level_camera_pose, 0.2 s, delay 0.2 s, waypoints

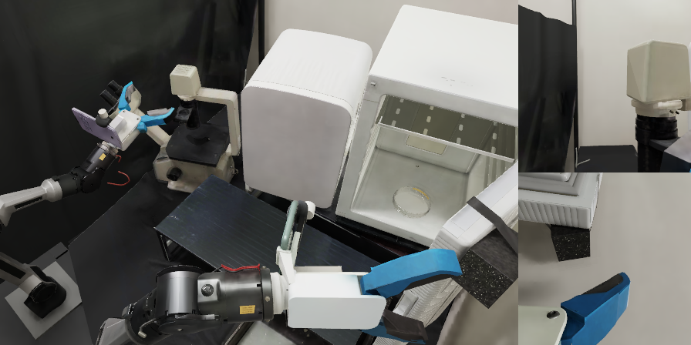R 212 427 197, 100 -3 7, -4 -99 13, 134. L -297 663 928, 55 -36 76, 81 1 -58, 135. Camera 1034, 0 73 68, 100 0 0
R553607299600497507496401513134 L426666482555464576581501442135

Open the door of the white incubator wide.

R550606298600496505495401513135
